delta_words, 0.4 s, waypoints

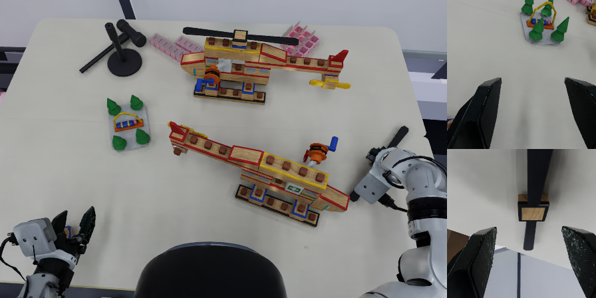R 367 647 260, 34 87 35, -74 2 68, 55. L -282 591 133, 1 40 92, 97 -22 9, 54. Camera 700, 0 91 42, 100 0 0

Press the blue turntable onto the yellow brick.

R open 1 L left 43 down 33 near 24 tipnear 6 ccw 8 tipleft 7 open 1
